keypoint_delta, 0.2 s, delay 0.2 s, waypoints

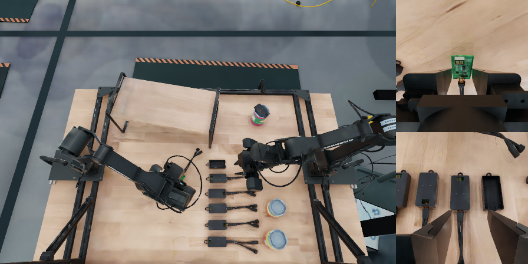R 157 921 277, -63 77 0, -1 0 100, 33. L -70 986 249, 29 85 43, -83 0 55, 29. Camera 1027, 1 91 42, 100 -1 0

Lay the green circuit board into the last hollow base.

R501500500499500503499500494 L528469551573507423504507440
